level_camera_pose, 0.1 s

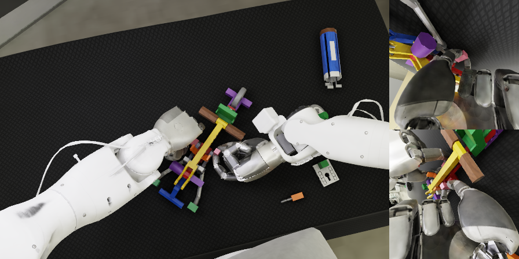R 56 878 173, -76 52 40, 51 10 85, 9, tips -38 -88 191, -37 -104 192, -20 -77 100, 0 -78 94, 18 -84 82. L -13 916 218, 10 99 13, 49 -16 86, 15, tips -41 84 191, -41 109 192, -22 77 101, -3 78 96, 16 84 85. Camera 940, 0 97 26, 100 0 0
R514719293424552540551510585009t500500500i500500500m500500500r500500500l500500500 L497729304510599513549484586015t500500500i500500500m500500500r500500500l500500500

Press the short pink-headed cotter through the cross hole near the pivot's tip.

R514720293424551540551510585000 L497729304510599513549484586000
